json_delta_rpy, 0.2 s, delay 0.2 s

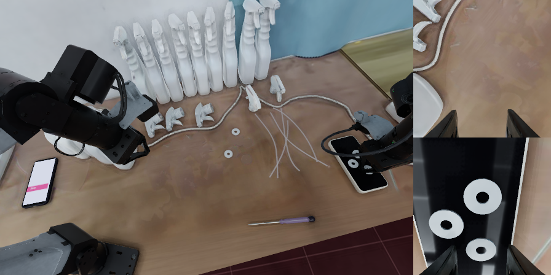R 315 -319 32, -2 -1 -100, 42 -91 0, 40. L 231 225 160, 28 -17 -94, -50 -86 1, 40. Camera 42 -1 552, 50 17 -85, 18 -98 -9

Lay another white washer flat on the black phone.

{"right": {"position": {"x": 7.2, "y": 24.2, "z": 24.5}, "rotation": {"roll": 0.3, "pitch": -0.9, "yaw": 1.2}}, "left": {"grip": 0.40}}
